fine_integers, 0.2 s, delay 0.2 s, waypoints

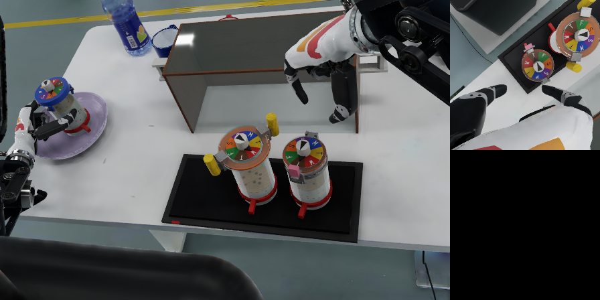R 383 -136 250, -14 11 -98, 63 78 0, 45, tips -7 99 205, -9 166 211, -16 119 145, -37 124 145, -55 128 144. L 535 461 71, 80 -55 -25, 57 82 1, 65, tips -16 102 185, -14 193 188, 1 134 131, 21 141 129, 39 150 128. Camera -16 -215 715, 54 32 -77, 21 -95 -25
38296,-13601,25017,-9848,-28024,-906,4468,-747,9869,20498,-894,16583,21059,-1609,11911,14471,-3658,12364,14501,-5501,12828,14433,53478,46147,7141,5496,17548,-4192,6523,-1611,10243,18535,-1352,19296,18813,117,13413,13106,2066,14087,12923,3855,14994,12831

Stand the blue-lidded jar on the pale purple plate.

38089,-12693,24664,-9150,-28520,-853,4435,-749,9921,20495,-894,16536,21048,-1609,11912,14468,-3658,12364,14501,-5501,12828,14433,53544,46125,7128,5425,17586,-4242,9474,-1611,10239,18535,-1350,19281,18812,117,13413,13106,2066,14087,12923,3855,14993,12829
